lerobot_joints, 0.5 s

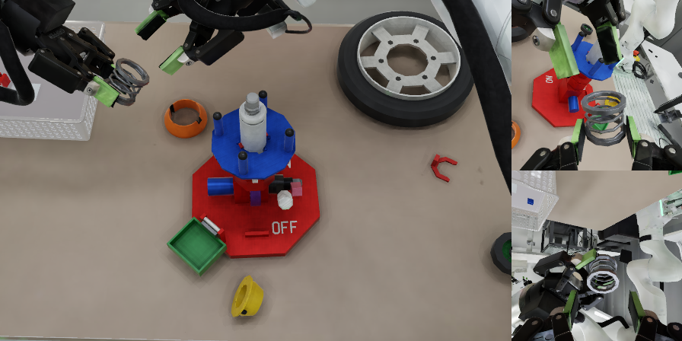R joints 31 25 0 -83 63 96 75, 467 132 281, -47 74 -48, -84 -54 1, 60. L joints -17 5 18 -115 -54 80 93, 435 184 238, -44 -79 -42, -80 13 58, 48. Camera -13 -8 861, 47 2 -88, 2 -100 -1
{"right_j1.pos": 30.6, "right_j2.pos": 25.1, "right_j3.pos": -0.2, "right_j4.pos": -82.7, "right_j5.pos": 62.9, "right_j6.pos": 96.5, "right_j7.pos": 74.7, "right_grip.pos": 72, "left_j1.pos": -17.3, "left_j2.pos": 4.8, "left_j3.pos": 18.2, "left_j4.pos": -115.0, "left_j5.pos": -54.0, "left_j6.pos": 80.0, "left_j7.pos": 93.1, "left_grip.pos": 57}

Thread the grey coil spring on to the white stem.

{"right_j1.pos": 32.9, "right_j2.pos": 25.1, "right_j3.pos": 0.8, "right_j4.pos": -85.1, "right_j5.pos": 63.6, "right_j6.pos": 100.7, "right_j7.pos": 76.0, "right_grip.pos": 72, "left_j1.pos": -17.5, "left_j2.pos": 4.8, "left_j3.pos": 18.4, "left_j4.pos": -114.9, "left_j5.pos": -54.0, "left_j6.pos": 79.8, "left_j7.pos": 93.1, "left_grip.pos": 10}
